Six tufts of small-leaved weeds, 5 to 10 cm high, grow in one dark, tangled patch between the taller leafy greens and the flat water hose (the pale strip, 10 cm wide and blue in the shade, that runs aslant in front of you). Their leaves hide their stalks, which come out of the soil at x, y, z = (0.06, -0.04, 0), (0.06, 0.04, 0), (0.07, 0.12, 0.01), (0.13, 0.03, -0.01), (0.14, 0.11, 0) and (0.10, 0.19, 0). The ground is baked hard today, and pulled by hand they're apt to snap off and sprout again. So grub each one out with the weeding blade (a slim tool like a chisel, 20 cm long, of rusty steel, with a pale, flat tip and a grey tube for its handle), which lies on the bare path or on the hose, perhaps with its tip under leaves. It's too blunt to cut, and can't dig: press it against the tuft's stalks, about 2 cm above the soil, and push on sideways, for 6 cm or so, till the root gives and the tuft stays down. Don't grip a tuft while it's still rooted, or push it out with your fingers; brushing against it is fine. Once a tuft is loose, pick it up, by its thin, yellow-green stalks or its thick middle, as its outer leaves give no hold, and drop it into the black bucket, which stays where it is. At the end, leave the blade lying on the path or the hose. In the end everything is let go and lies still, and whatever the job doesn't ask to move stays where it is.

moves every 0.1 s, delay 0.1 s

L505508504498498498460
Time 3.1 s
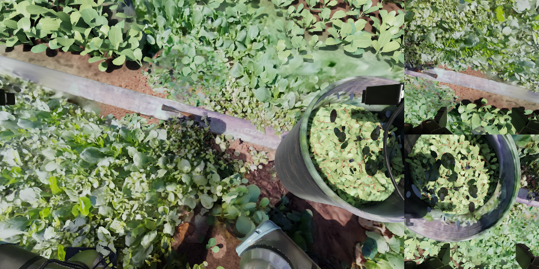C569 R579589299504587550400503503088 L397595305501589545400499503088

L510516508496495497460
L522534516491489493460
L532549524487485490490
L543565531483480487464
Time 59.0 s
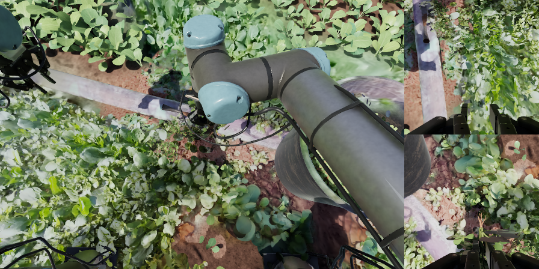C569 R506653315507599487412500452013 L383641342516598492455500411033

R570406479
R568413481
R565421482
R557434485
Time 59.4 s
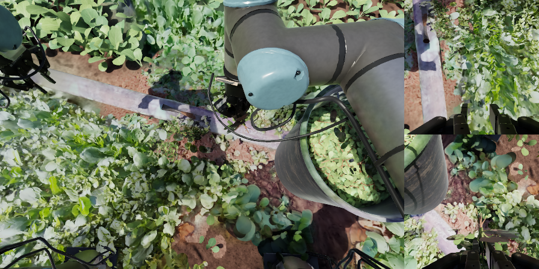C569 R523630311507599487412500452013 L383641342516598492455500411033

R550444488
R555450487
R563453487
R579464483
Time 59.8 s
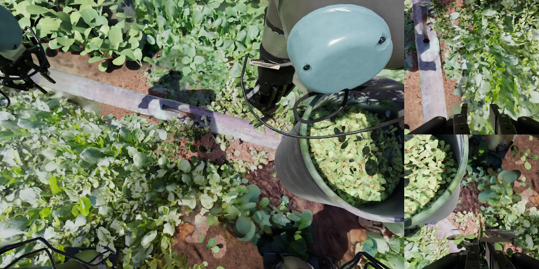C569 R536616307507599487412500452013 L383641342516598492455500411033

R593474480
R603490478
R609504476
R609515476
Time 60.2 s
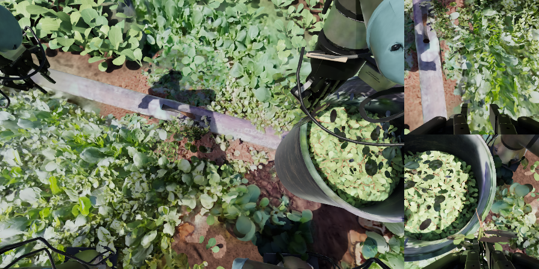C569 R557609303507599487412500452013 L383641342516598492455500411033

R607520477
R595521479
R583519481
R563515485
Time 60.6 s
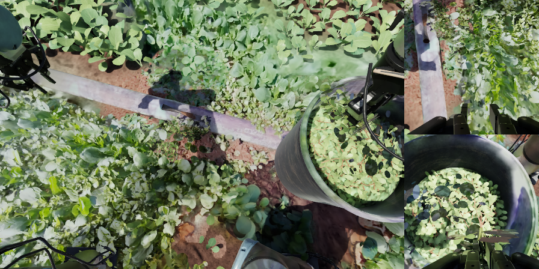C569 R582613298507599487412500452013 L383641342516598492455500411033

R548512489
R530508493
R518505496
R510503498
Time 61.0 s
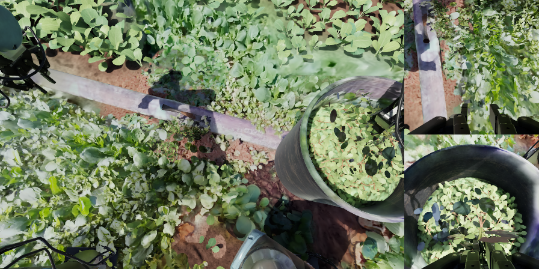C569 R595615295507599487412500452013 L383641342516598492455500411033

R505502499
R503501500
R502501500
hold
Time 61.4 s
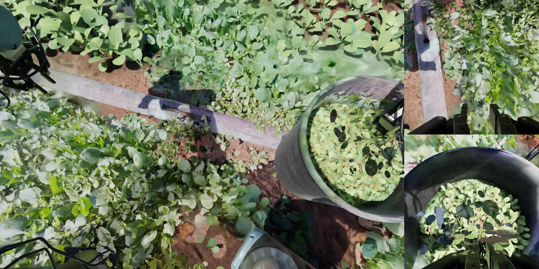C569 R597616294507599487412500452013 L383641342516598492455500411033

hold
hold
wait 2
R499500500500500500531
R499499500500500500531
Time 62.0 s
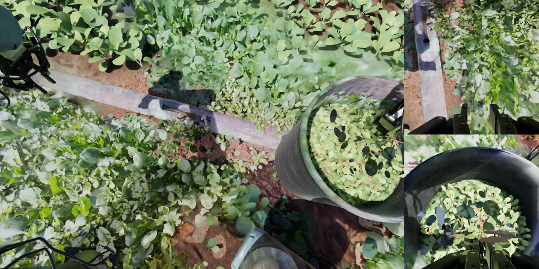C569 R597616295507599487412500452013 L383641342516598492455500411033

R499499500500500500531
R500500500500500500531
R492498501500500500524
R484496502500500500507
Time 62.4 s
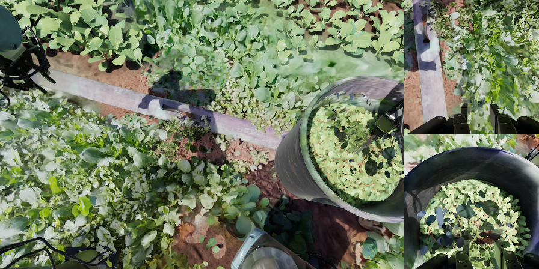C569 R597616295507599487412500452040 L383641342516598492455500411033

R461491505
R441486508
R420481511
R405478512
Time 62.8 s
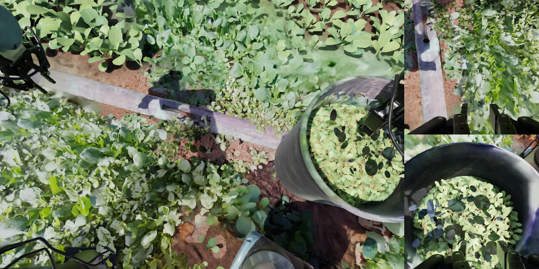C569 R589615296507599487412500452044 L383641342516598492455500411033

R395478513
R389479513
R390491513
R392502513
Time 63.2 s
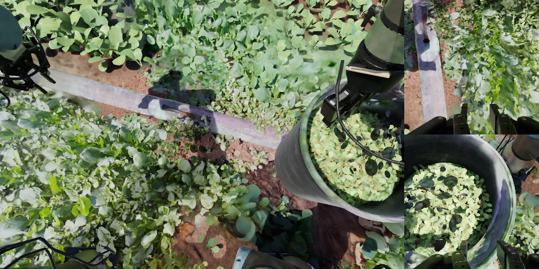C569 R565610299507599487412500452044 L383641342516598492455500411033

R406516511
R420525509
R433533508
R443540506501499501500
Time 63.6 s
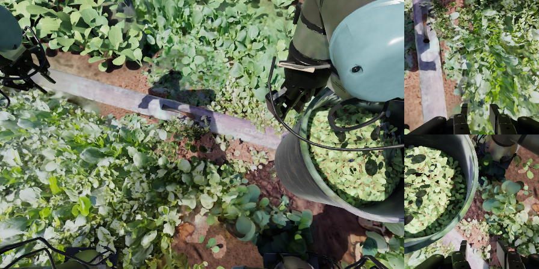C569 R542612302507599487412500452044 L383641342516598492455500411033

R439551507501495501500
R433561508501491502500
R425569510502484502500
R419574510502478503500
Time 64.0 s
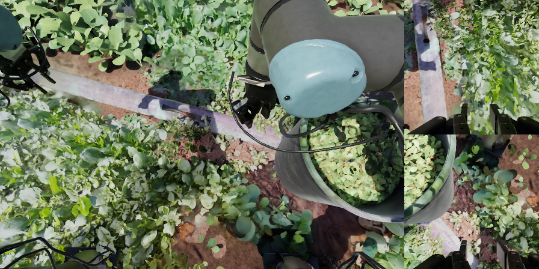C569 R527623304507599488414500449044 L383641342516598492455500411033

R415577510503473504500
R413578510503468505500
R412579510503466505500
R411579510504464505500
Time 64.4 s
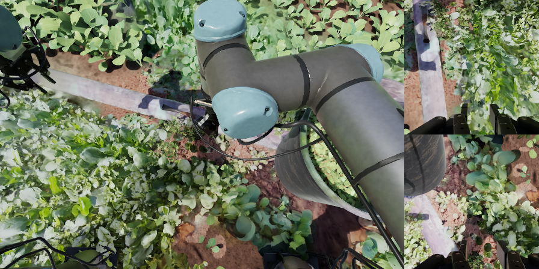C569 R507641306506599492426499432044 L383641342516598492455500411033

R411579510504464505500
R411579510504463505500
R414581509504465505500
R417583509503466505500
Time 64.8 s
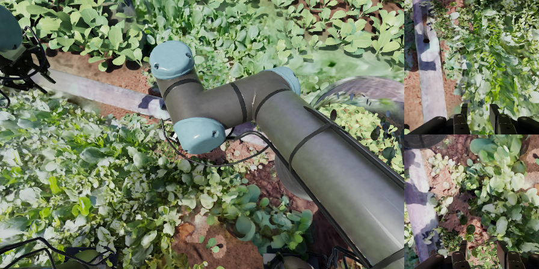C569 R486660309504600496450499413044 L383641342516598492455500411033

R431588507503472504500
R445592505502477503500
R463585504502485502500
R478580501501491501500
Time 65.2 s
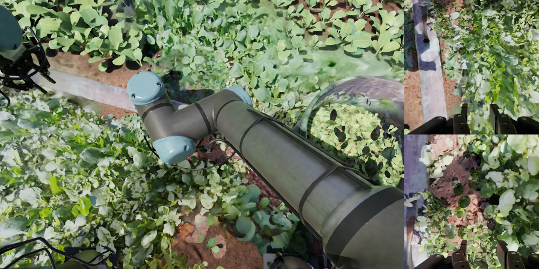C569 R468681311501600499473500404044 L383641342516598492455500411033

R489562500500495501500
R495548500
R498531499
R499519500
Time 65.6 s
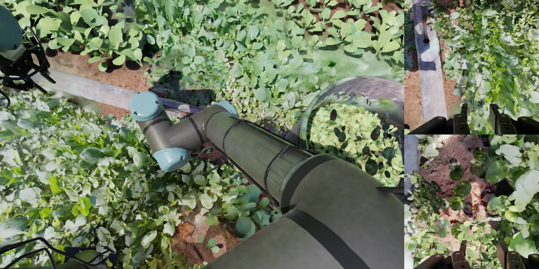C569 R464697312500600500478500402044 L383641342516598492455500411033

R500510500
R500505500
R500503500
hold
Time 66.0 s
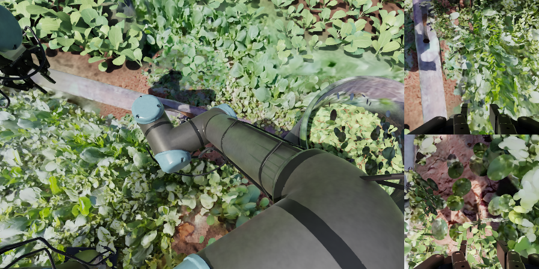C569 R464700312500600500479500402044 L383641342516598492455500411033

hold
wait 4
R501506500
R503514499
R504528499501500500500
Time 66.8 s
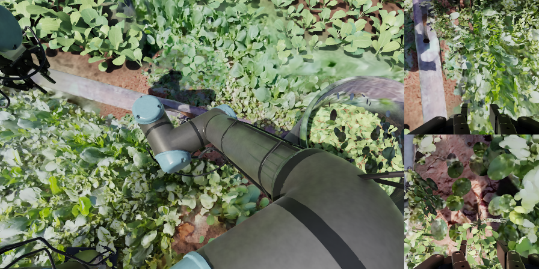C569 R464701312500600500479499402044 L383641342516598492455500411033

R506539498
R505541499
R505538499
R503531499
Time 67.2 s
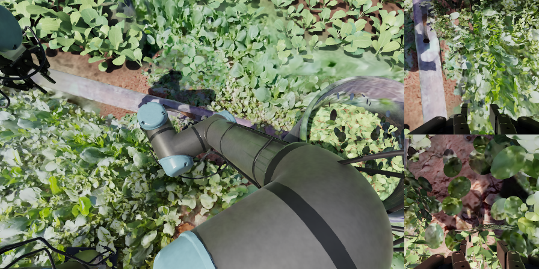C569 R465709311499600500479500402044 L383641342516598492455500411033

R502525500
R501517500
R501511500
R501506500
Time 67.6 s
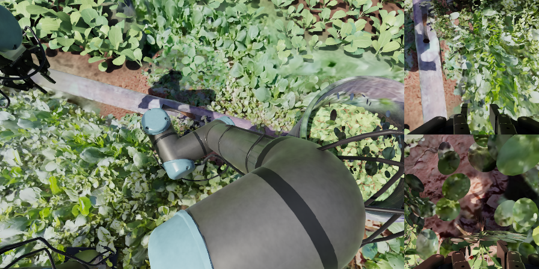C569 R466715311499600500479500402044 L383641342516598492455500411033

R501503500
hold
hold
hold
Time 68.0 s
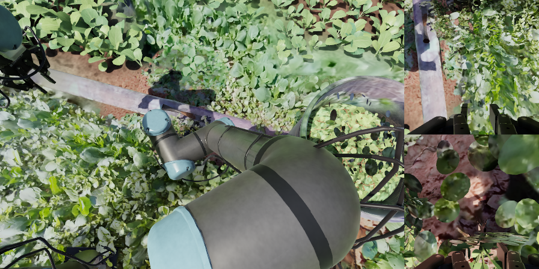C569 R466716311499600500479500402044 L383641342516598492455500411033

R500499500500499499460
R500499500500499499460
R499499500500499499460
R499499500
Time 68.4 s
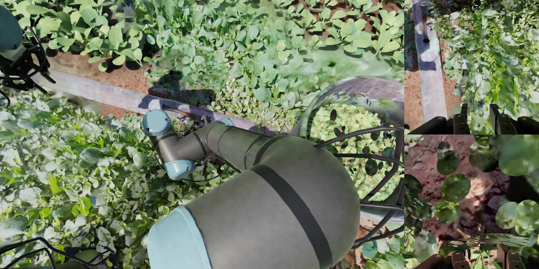C569 R466716311500600500479500402038 L383641342516598492455500411033

R499500500500500500469
R499500500500500500485
R499500500500500501486
R499500500500500501486
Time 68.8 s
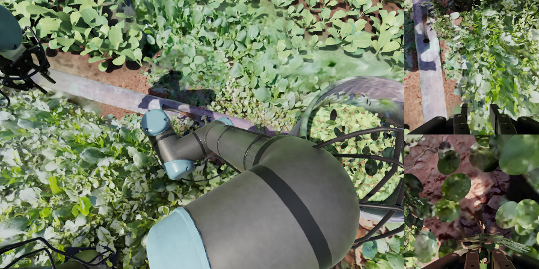C569 R466716311500600500480500402014 L383641342516598492455500411033

R500492500500500501486
R500484500
R500460500
R501438500
R506416500
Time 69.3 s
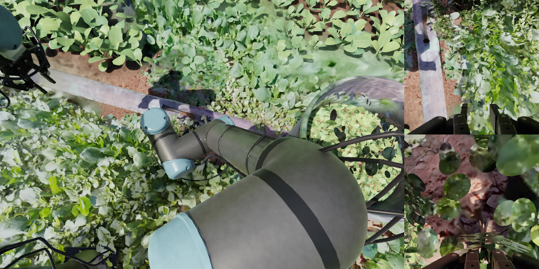C569 R466713311500600500480500402014 L383641342516598492455500411033

R511400499
R527395497
R540394495
R556399492
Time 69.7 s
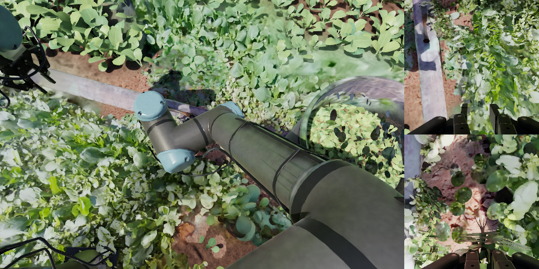C569 R468691311500600500480500402014 L383641342516598492455500411033

R567404490
R576409488
R581413487
R583415487
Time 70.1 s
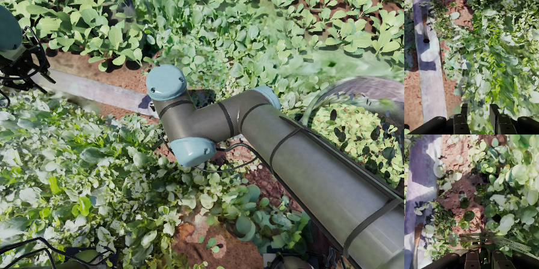C569 R483667309500600500480500402014 L383641342516598492455500411033

R584417486
R585417486
R585417486
R584417487
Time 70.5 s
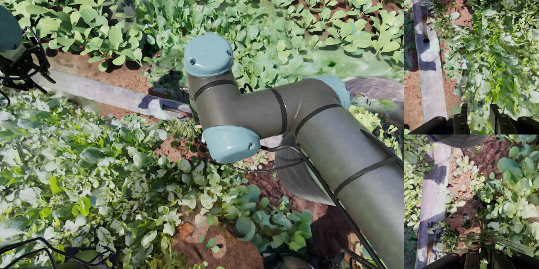C569 R503647307500600500480500402014 L383641342516598492455500411033

R583418487
R575425487
R568432488
R559442489
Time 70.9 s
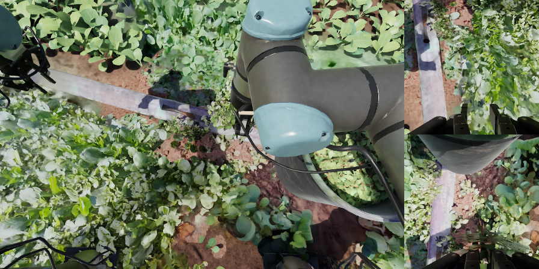C569 R523628304500600500480500402014 L383641342516598492455500411033

R552449491
R561455490
R573458489
R588473487
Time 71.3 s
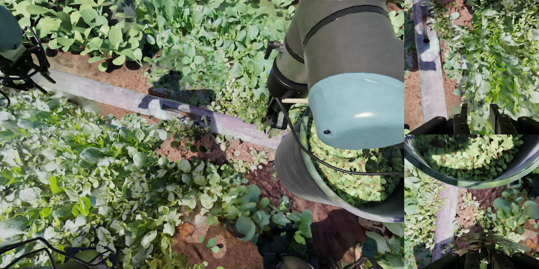C569 R537615302499600500480500402014 L383641342516598492455500411033

R600486485
R604502484
R604514483
R592519484
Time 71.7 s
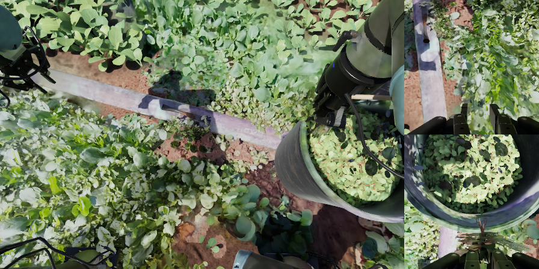C569 R560610299499600500480500402014 L383641342516598492455500411033

R581520486
R562517489
R547513491
R530509494
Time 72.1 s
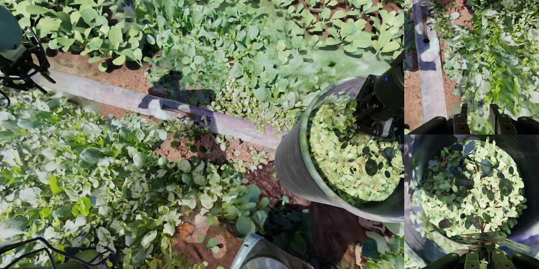C569 R580615296499600500480500402014 L383641342516598492455500411033

R518505496
R509503498
R504502498
R502501499
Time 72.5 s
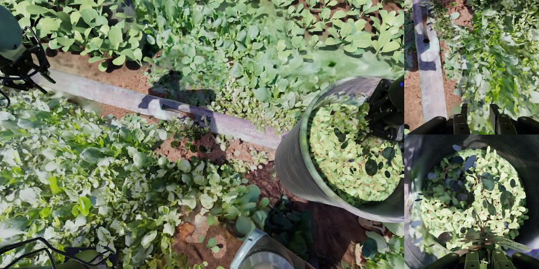C569 R585616295500600501480500402014 L383641342516598492455500411033

hold
hold
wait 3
R500500500500500499530
R500499500500500499530
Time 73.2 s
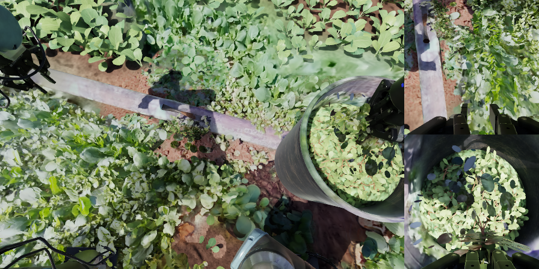C569 R585617295499600500480500402014 L383641342516598492455500411033

R500500500500500499530
R499500500500500500530
R491498502500500500523
R484495503500500500506
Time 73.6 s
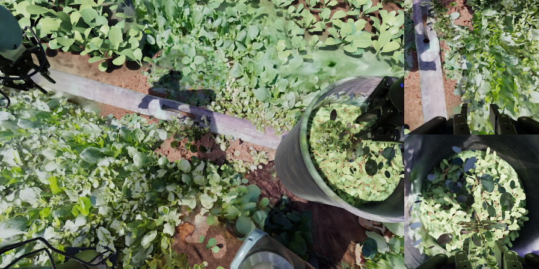C569 R585616295500600500480500402041 L383641342516598492455500411033

R461488508
R441482512
R419476516
R404474518
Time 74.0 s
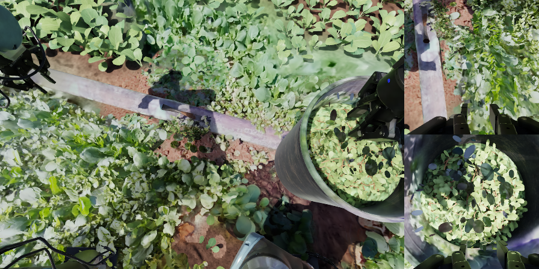C569 R577614297500600500480500402044 L383641342516598492455500411033

R396484519
R393494520
R404509517
R417521515
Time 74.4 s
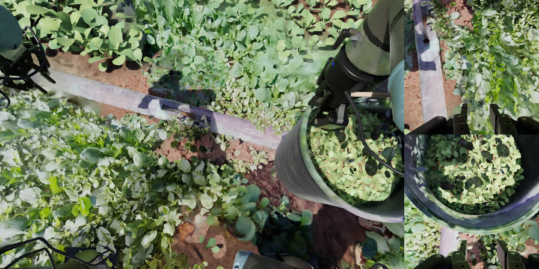C569 R554610301500600500480500402044 L383641342516598492455500411033

R431531513
R441537511
R437549512500503500500
R431558513500504500500
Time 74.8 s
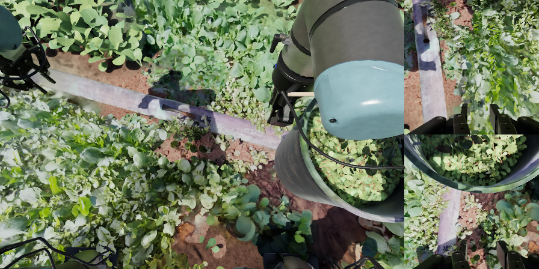C569 R536616305500600501479501402044 L383641342516598492455500411033

R421565515500508500500
R413569516500510500500
R408570517500513500500
R404570517500514500500
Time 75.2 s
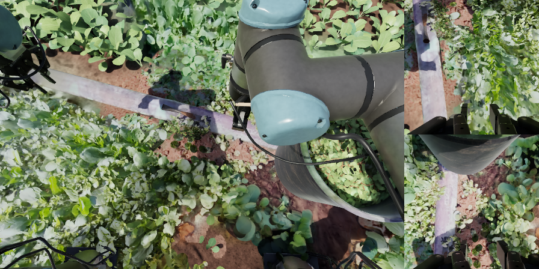C569 R518631309500600501474501403044 L383641342516598492455500411033

R402570517499516500500
R401569517499516500500
R401569518499517500500
R400568519500517500500
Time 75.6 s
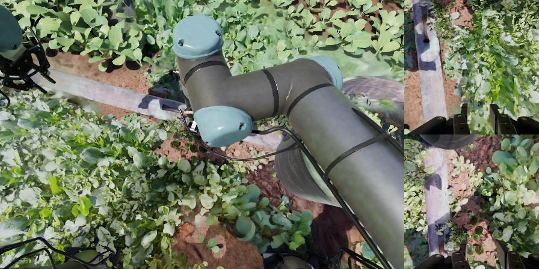C569 R494647313501600500462501408044 L383641342516598492455500411033

R400568519500517500500
R400568519500517500500
R403571518500516500500
R406574517500516500500
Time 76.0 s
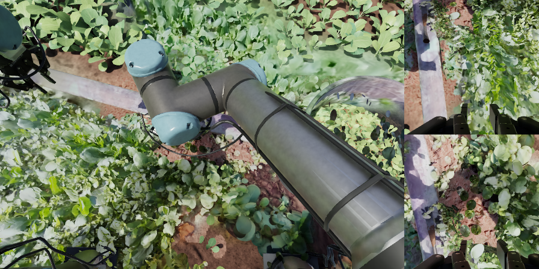C569 R470663318501600500449501414044 L383641342516598492455500411033

R421581515500513500500
R435587512500511500500
R456585508500508500500
R473580505500505500500
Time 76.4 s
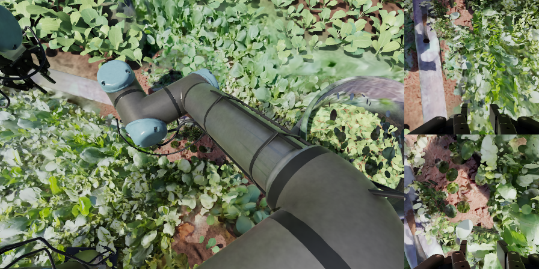C569 R451682321501600500440501420044 L383641342516598492455500411033

R486564503
R493549501
R498533500
R499520499
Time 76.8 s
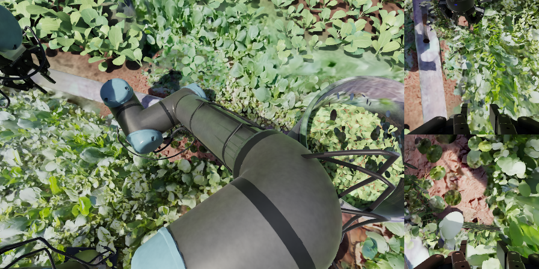C569 R446698322501600501437501422044 L383641342516598492455500411033

R500512500
R500507500
R501504500
R501503500
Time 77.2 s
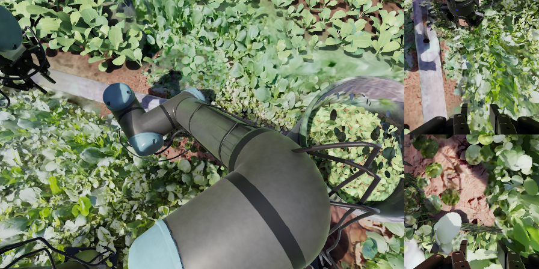C569 R445701322501600501437501422044 L383641342516598492455500411033

R501502500
hold
hold
hold
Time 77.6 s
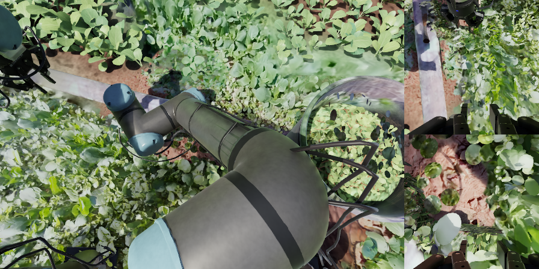C569 R445702322501600500437501422044 L383641342516598492455500411033

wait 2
R500507500
R500514500500499501500
R500528500
R500539501
R500540501
R500538501500499501500
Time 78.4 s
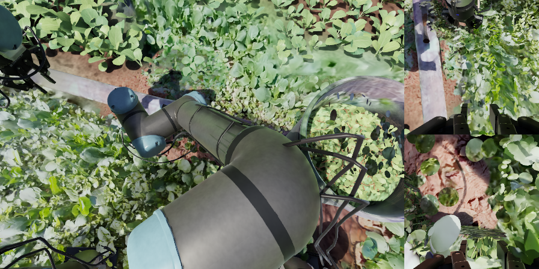C569 R446708322500600500437500422044 L383641342516598492455500411033

R500531501
R500525500
R500517500
R500511500
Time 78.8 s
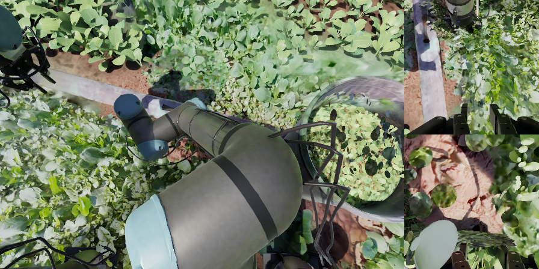C569 R446716323500600500438500422044 L383641342516598492455500411033

R500506500
R499503500
hold
hold
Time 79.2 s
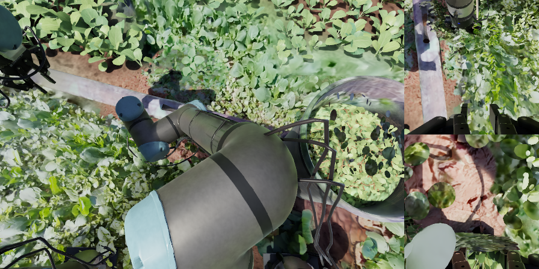C569 R446718323500600500438500422044 L383641342516598492455500411033

hold
hold
R500498500500500500460
R500498500500500500460
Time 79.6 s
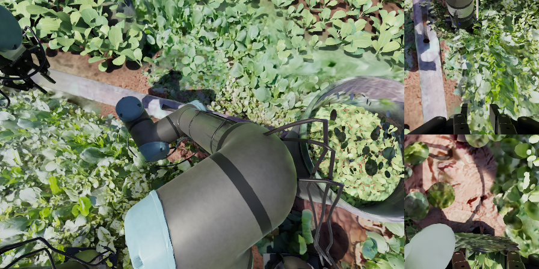C569 R446718323500600500438500422044 L383641342516598492455500411033

R500498500500500500460
hold
R500498501500500500468
R500499501500500500484
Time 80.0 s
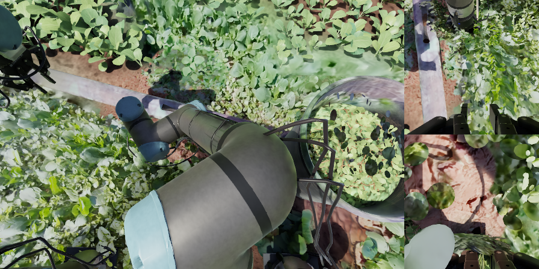C569 R446718322500600500438500422014 L383641342516598492455500411033

R500499501500500500487
R500500501500500500487
R500500500500500500487
hold
R500492500
R500484500
R500459500
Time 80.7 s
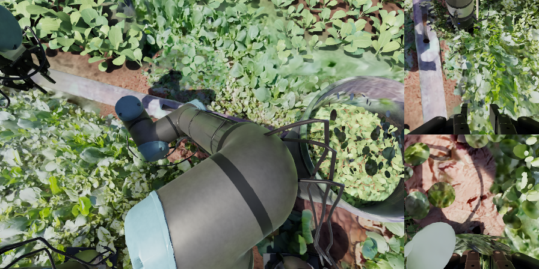C569 R446717323500600500438500422013 L383641342516598492455500411033

R500437500
R508416499
R515402498
R534399496
